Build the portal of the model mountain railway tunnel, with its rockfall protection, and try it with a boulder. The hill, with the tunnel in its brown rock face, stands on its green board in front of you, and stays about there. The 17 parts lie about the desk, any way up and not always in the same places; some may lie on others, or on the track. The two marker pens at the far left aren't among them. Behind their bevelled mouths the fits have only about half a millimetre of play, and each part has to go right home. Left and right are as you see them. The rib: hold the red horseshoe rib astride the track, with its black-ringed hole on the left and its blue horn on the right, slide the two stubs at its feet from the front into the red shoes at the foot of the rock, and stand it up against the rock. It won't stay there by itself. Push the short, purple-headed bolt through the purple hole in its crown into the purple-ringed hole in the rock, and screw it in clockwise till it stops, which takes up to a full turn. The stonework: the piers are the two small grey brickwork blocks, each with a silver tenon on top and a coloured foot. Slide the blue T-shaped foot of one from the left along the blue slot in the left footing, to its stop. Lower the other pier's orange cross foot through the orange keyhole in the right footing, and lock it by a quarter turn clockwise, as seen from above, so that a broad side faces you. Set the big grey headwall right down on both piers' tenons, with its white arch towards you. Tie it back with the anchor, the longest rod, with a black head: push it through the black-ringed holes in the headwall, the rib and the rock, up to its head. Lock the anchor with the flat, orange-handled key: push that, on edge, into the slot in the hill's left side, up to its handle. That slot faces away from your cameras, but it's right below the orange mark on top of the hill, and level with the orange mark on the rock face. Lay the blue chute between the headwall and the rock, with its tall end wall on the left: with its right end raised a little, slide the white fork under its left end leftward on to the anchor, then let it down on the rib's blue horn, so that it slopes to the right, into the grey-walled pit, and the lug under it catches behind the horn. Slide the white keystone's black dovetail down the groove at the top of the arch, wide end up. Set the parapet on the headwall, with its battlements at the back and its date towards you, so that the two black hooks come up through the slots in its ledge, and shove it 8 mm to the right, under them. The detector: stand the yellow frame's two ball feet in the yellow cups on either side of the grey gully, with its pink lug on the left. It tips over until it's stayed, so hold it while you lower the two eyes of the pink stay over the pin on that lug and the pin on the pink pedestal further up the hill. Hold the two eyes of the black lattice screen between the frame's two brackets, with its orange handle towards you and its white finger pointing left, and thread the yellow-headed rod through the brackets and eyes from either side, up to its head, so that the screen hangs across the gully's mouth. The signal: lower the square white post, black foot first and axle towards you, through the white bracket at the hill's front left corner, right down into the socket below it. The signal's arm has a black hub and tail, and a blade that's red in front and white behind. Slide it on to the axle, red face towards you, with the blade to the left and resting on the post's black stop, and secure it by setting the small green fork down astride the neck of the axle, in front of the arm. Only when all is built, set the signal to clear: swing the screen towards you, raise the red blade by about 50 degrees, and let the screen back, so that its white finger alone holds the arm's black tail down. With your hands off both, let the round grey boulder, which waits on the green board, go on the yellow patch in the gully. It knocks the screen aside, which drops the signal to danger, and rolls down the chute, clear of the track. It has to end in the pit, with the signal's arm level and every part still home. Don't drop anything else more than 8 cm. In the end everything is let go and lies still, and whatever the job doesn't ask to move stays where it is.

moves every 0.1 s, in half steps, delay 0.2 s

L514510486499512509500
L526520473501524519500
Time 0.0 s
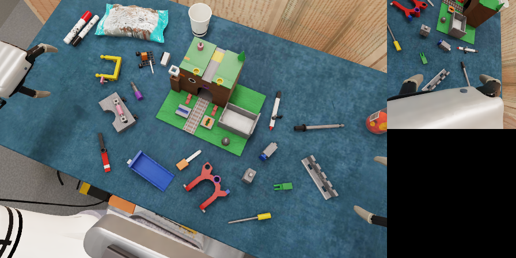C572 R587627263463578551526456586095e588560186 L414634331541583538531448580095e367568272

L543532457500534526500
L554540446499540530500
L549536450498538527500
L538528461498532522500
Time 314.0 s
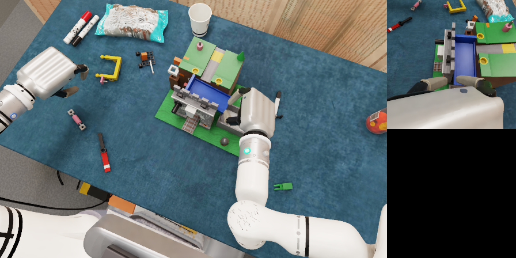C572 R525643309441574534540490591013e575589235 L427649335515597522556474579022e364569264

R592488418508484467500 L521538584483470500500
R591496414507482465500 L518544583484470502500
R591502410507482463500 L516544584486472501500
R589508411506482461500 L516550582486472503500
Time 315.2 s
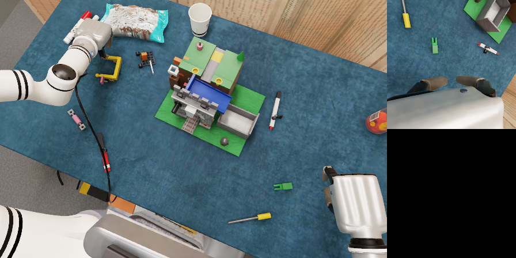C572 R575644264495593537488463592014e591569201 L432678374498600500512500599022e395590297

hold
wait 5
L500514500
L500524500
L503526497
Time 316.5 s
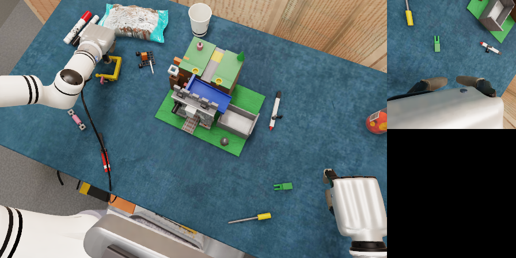C572 R574644264495593537487463592014e590569201 L432683374498600500512500599022e397594296

L501516497
L501516497
L499510498
hold
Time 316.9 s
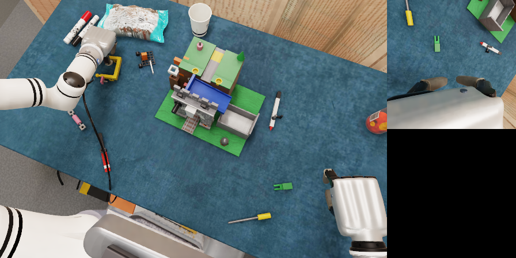C572 R574644264495593537487463592014e590569201 L432686374498600500512500599022e399596296

hold
hold
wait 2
L500500500499500498479
L500500500499500498479
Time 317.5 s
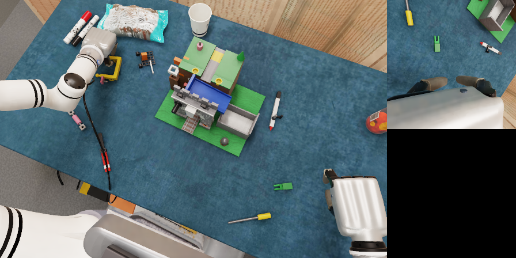C572 R574644264495593537487463592014e590569201 L432686373498600500512500599022e399596295

hold
hold
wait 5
R486496519503492507518 L500476500
R470492538505486513518 L500454500
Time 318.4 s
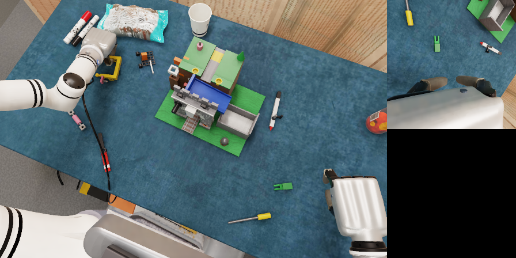C572 R574644264495593537487463592014e590569202 L432687373499600500512501599009e397595295

R453482560507478517511 L507430497510506483496
R441476573509472522500 L516420487517510467496
R437470579507468523500 L525422471519518462496
R436470577504468522500 L541422462517524457496
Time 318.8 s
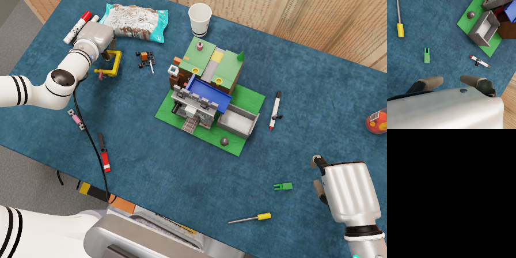C572 R565641274476589538480457588028e590569209 L434674372512599505515493599009e389592291

R433464576504468522500 L552430451513530456496
R431462575502468521500 L555432450509532458496
R430460573499468520500 L562438445502536462495
R429458571497468520500 L567442441502540467495
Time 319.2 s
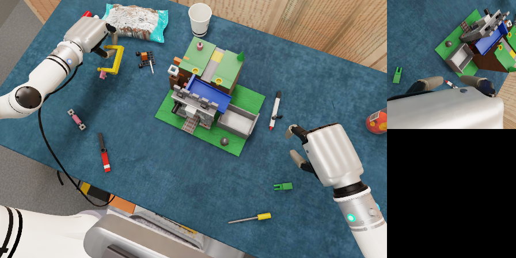C572 R550634290452582530468451581028e588568223 L445658363549587508526477594009e377590280

R428458568496468517500 L569442440497542471495
R426456568495470515500 L576440437491546473495
R425454566491474516500 L580436436487546477495
R425456565491476514500 L583438432482546481495
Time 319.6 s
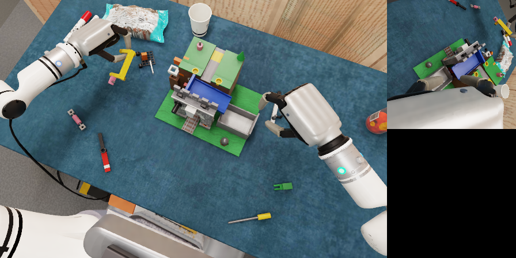C572 R535625303435575513457449575028e582566236 L460645350570570485544474586009e376583283

R422458563490480513500 L587438431474544489495
R419460561488484513500 L587442431473542496495
R416468553488488513500 L587442431469538504495
R414476549489490511500 L587446431466536512495
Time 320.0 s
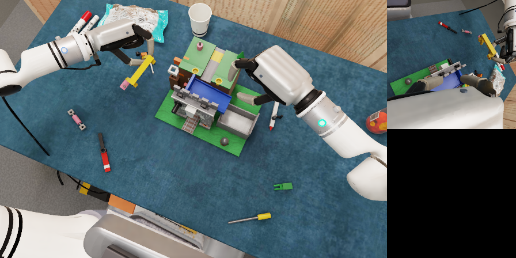C572 R518617315426567495451451572028e574564248 L477632337568555452566484573009e384569295

R423490535491494510500 L569458447471526518495
R436500523494496507500e477516518 L552472458477520522495
R468504511 L525488477489510515495
R491498506 L508498493500506506495
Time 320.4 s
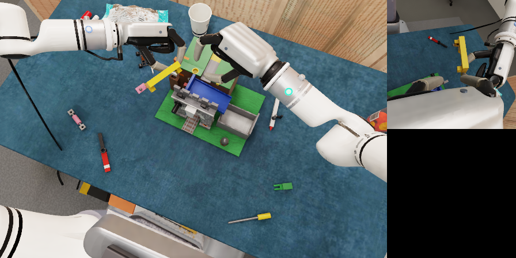C572 R502615322422561487450453573028e567564255 L492623325552546427579508561009e395555303

R501496504 L497504499
R501496504
R501496504
hold
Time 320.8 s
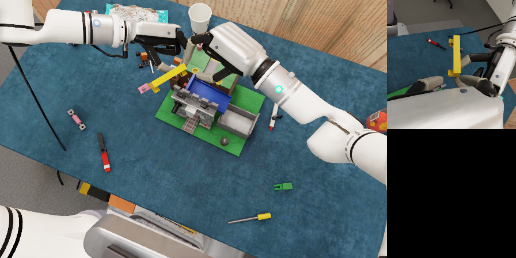C572 R500615323422561486450453573028e566565255 L493623324549547426580510560009e399550305

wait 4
R491506499
R482512499
R477516496
R482510499
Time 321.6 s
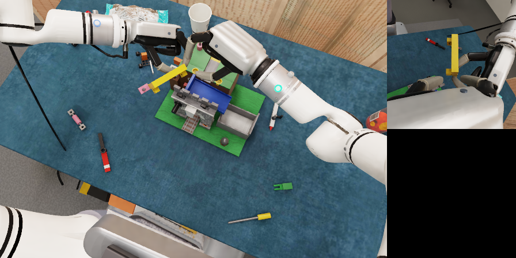C572 R499616323422561487450453573028e566566255 L493623324548547426580510559009e399550305

R487508499
R488508498
R486510497
R486508497
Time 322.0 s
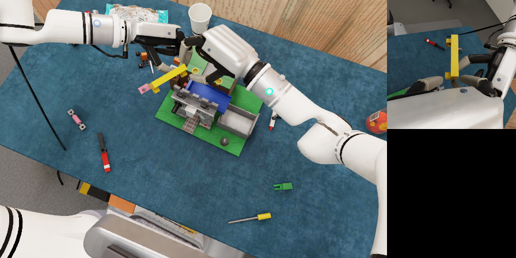C572 R497618323422561486450453573028e565568256 L493623324548547426580510559009e399550305

R485508495
R490504497
R495502498
hold
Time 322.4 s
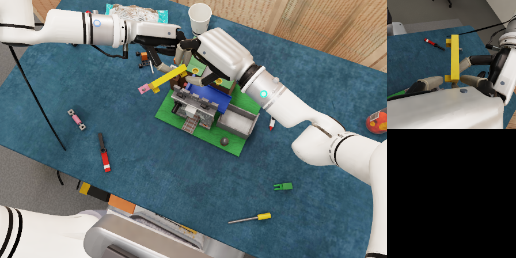C572 R495619323422561486450453573028e564569256 L493623324548547426580510559009e399550305

hold
hold
R497500499500502500467
R497500499500502500467
R500500500498500501484
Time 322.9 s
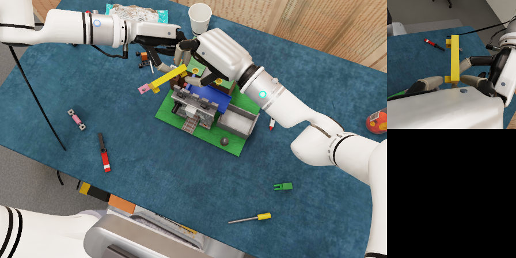C572 R494619322422561487451453573021e564569256 L493623324548547426580510559009e399550305

R500500500500500500484
R500500500500500500484
hold
hold
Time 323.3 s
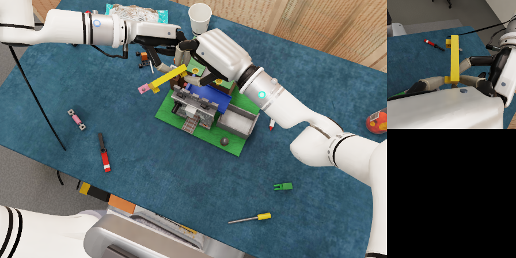C572 R494619322422561487451453574021e564569256 L493623324548547426580510559009e399550305

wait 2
L501500502499498498518
L501500502499500498518
L500500500500500500511
L499502498501500502505
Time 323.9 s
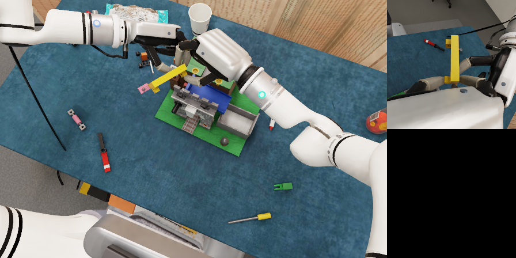C572 R494619322422561487451453574021e564569256 L493623324549546426580510559014e399550305

hold
hold
L488488520
L477478535
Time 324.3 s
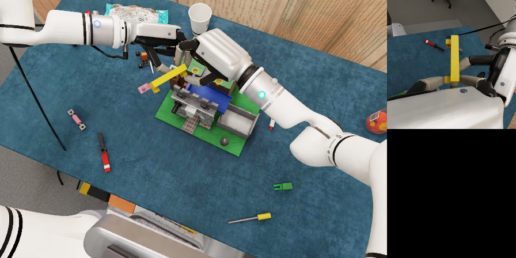C572 R494619322422561487451453574021e564569256 L493623324549547426580510559015e399550305

L465476542507500501500
L460476540512500504500
R509502505493516499490 L427490533529494508500
R518504508485534495490 L397504524544490513500
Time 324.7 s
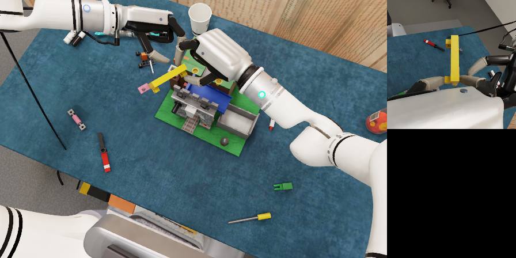C572 R494619322422561486451453574021e565567255 L487618332549550428579509560015e397546302

R531506513477546496490 L381526504545486516500
R539508517471552497490 L384536490547486516500
R544514519469554497490 L388546474545484514500
R544516519471556499490 L390548468544484513500
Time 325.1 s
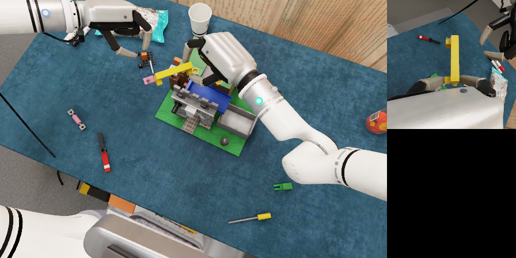C572 R500621325424566502473466590022e568562253 L465623333545577455576493564015e385543292

R542522520473556498490 L394552461541484512500
R543522522473556498490 L399554457543484511500
R542534520473554498490 L405554452545486510500
R542542518473554498490 L411556449545486510500
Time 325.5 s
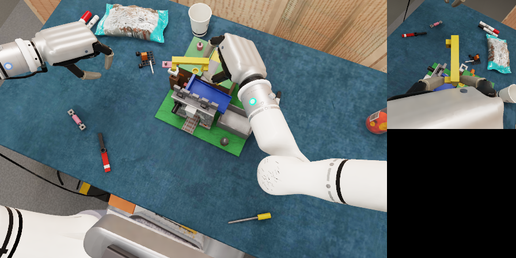C572 R510626330432571518510484598022e565557256 L442634327537593490572478566015e371549276

R531556513477548496490 L433546456540488510500
R522560511481542497490 L454534465535490507500
R510540503488522498490 L482512481520496501500
R504510500497506499490 L498504490
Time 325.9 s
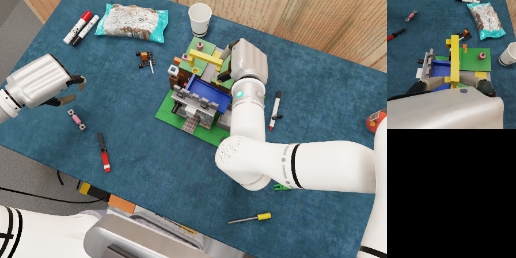C572 R516636333442576528542499591022e555558262 L427643319527593523570464562016e363562262

R503498503 L504498499
hold
hold
hold
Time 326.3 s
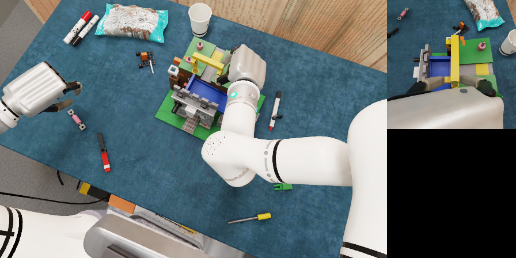C572 R516638333443577529545500590022e552560263 L426644318528593525569462562016e363565259

hold
R500506500
R499514498498498501490
R499518498
R502518499
R502512499
R504512499
